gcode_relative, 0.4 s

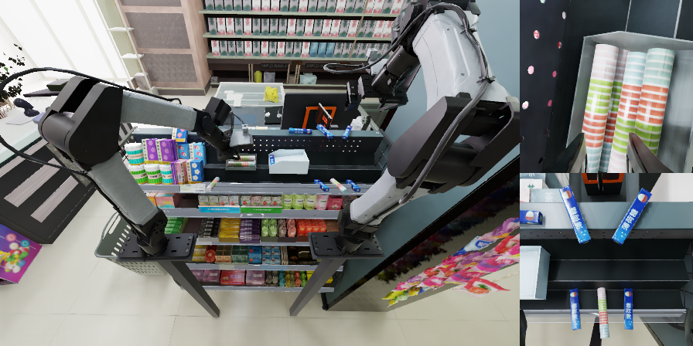R 275 -328 311, 48 -1 -88, -1 -100 0, 98. L 317 62 99, 38 -42 -83, -93 -15 -34, 26. Camera -246 -11 559, 71 -2 -71, -2 -100 1

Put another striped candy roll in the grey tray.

T1 G91 G1 X0.0 Y0.0 Z0.0 A0.0 B0.0 C0.0 S98.2
T2 G91 G1 X-46.7 Y38.7 Z-3.4 A7.1 B13.8 C37.4 S43.2
